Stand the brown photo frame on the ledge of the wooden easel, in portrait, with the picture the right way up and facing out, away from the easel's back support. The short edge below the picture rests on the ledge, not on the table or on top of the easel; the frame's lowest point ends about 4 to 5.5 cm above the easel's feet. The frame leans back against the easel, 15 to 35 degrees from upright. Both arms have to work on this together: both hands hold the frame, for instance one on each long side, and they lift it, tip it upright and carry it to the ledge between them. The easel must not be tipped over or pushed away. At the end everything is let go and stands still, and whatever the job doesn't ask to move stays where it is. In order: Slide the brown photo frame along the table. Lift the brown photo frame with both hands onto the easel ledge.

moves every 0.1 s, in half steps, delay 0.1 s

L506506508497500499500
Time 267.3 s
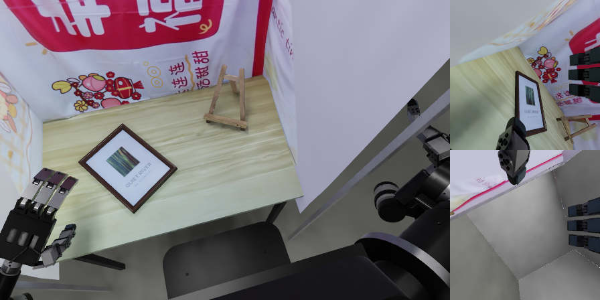C563 R624637355478533592411532467114e675679287 L383712305487585551477447582114e411705205

R499506503 L510508515
R499506503 L525522539490496498500e504496489
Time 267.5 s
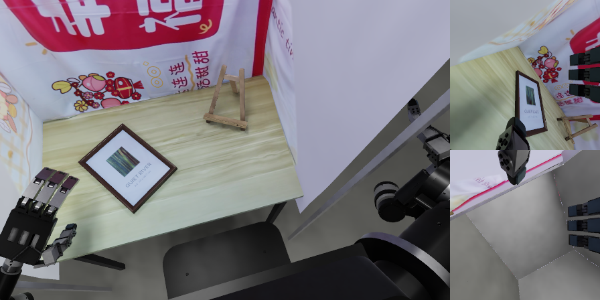C563 R624637355478533592411532467114e675679287 L384713306488585550477448582114e411705205

R498504501 L540534561483496497500e510496493
L553548579479496497500
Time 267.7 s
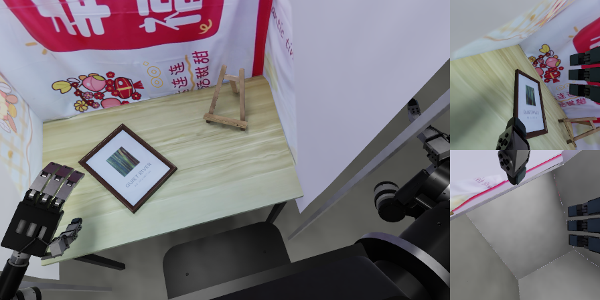C563 R624637355478533592411532467114e675679287 L388717313487589545475454585114e412705206

L557554592477494498500
L553554601474492497500
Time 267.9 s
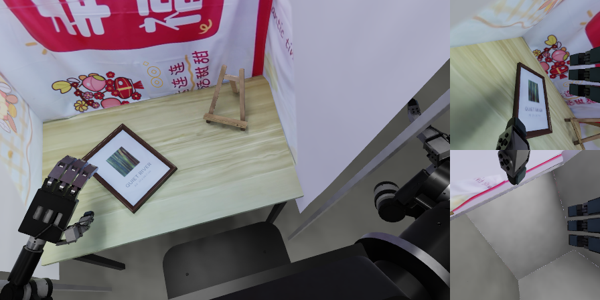C563 R624637355478533592411532467114e675679287 L394723322487592536473462588114e415706210

L547552604473492495500
L538550608471494496500
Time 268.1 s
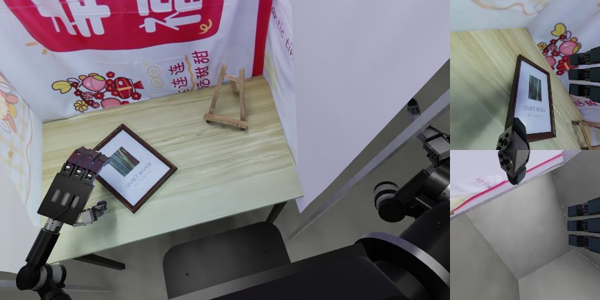C563 R624637355478533592411532467114e675679287 L400729333488596526470471591114e417706217

L531548612470494497500
L513542616469492499500
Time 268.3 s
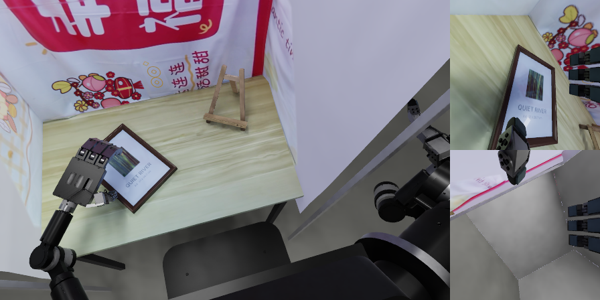C563 R624637355478533592411532467114e675679287 L403735345489598514468483593114e417707226

L500538617469494499500
L473524615467494500500
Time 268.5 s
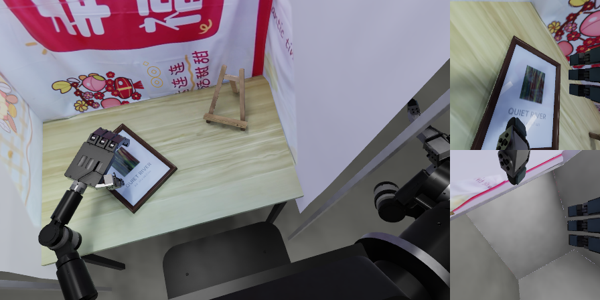C563 R624637355478533592411532467114e675679287 L405740356490599501466495594114e413707237

L451512612467494500500
L420494598470496503500
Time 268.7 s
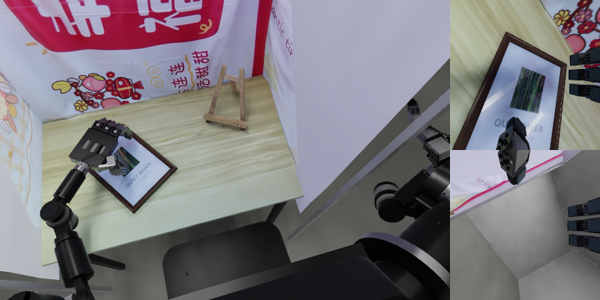C563 R624637355478533592411532467114e675679287 L400743368490599488465508593114e407704251

L401480580472498502500
L400472559479500503500
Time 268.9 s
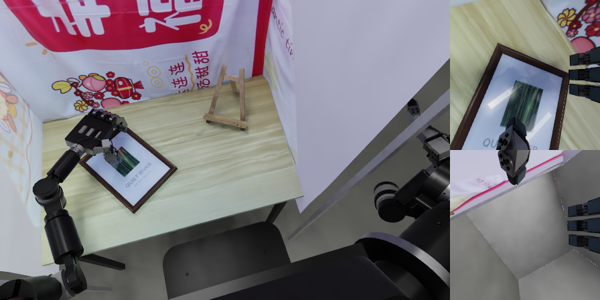C563 R624637355478533592411532467114e675679287 L391742376490597477464518592114e398699263

L404466546486500502500
L433472527491500500500
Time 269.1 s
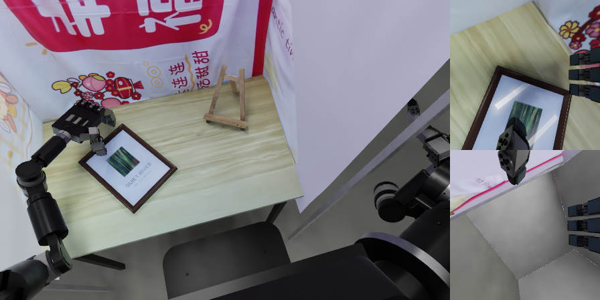C563 R624637355478533592411532467114e675679287 L380739381488595471463523590114e391693272

L457478516495500498500
L479486508
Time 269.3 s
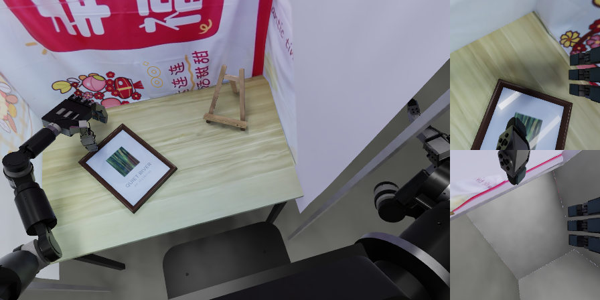C563 R624637355478533592411532467114e675679287 L375737383488594469464524590114e387689276

L497494504
L501496502
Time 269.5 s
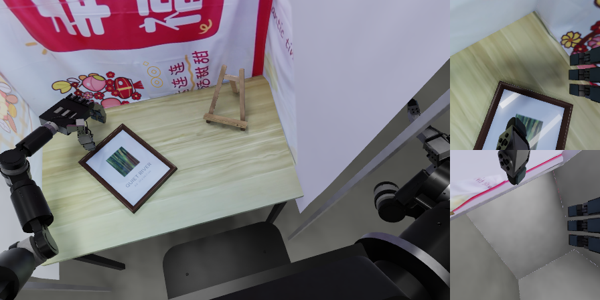C563 R624637355478533592411532467114e675679287 L375737382488594469464525590114e386689276

L501496502
L501496502
L501494502
hold
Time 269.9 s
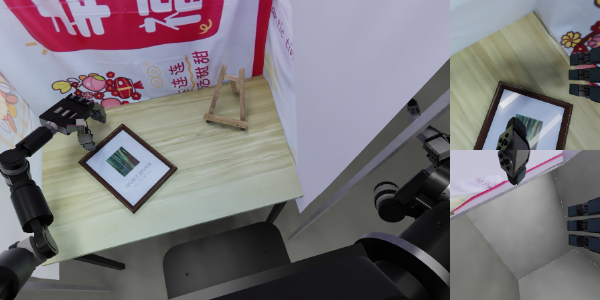C563 R624637355478533592411532467114e675679287 L375737382488594468464526590114e386689276

hold
hold
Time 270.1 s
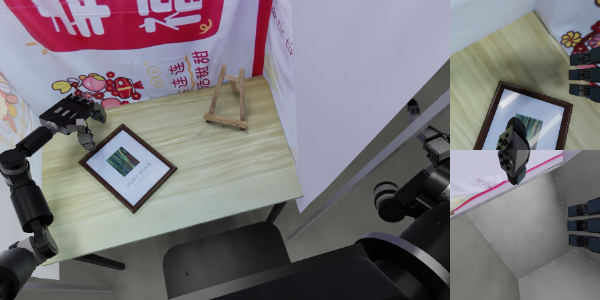C563 R624637355478533592411532467114e675678287 L375737382488594468464526590114e386688277

R509514500496498502500 L501508502
R515528499495496503500 L502518504
R528560493485494505500 L504532505500502500500
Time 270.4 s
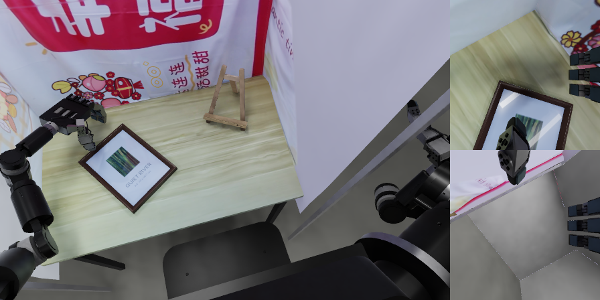C563 R625640355476534591411530465114e677677286 L375739382488594468464526590114e386688277

R536586487479490508500 L505542506
R532600460472486511500 L506542504
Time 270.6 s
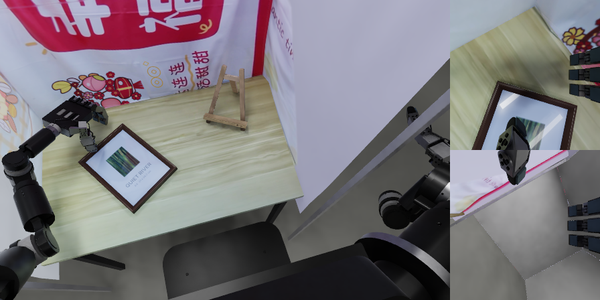C563 R629649353471540587412524459114e680673284 L375743383487594468465525590114e387688278

R522604434468484515500 L505540502
R503596410466484516500 L506536499
